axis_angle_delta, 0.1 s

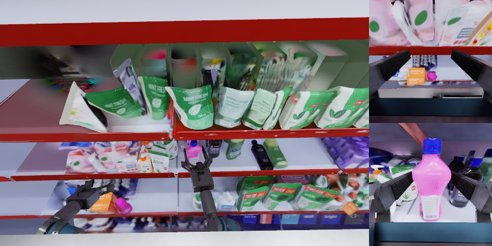R 567 -42 155, 98 14 -10, 15 -99 2, 80. L 456 386 67, 76 0 -65, 0 -100 0, 92. Base. Camera 49 -1 848, 71 0 -71, -1 -100 -1

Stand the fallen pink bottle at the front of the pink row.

right position: 0.0 0.0 -0.4; rotation: -0.48 0.77 0.43 0.2; gripper: 7.7
left position: 0.0 0.0 0.0
base: 0.0 0.0 0.0
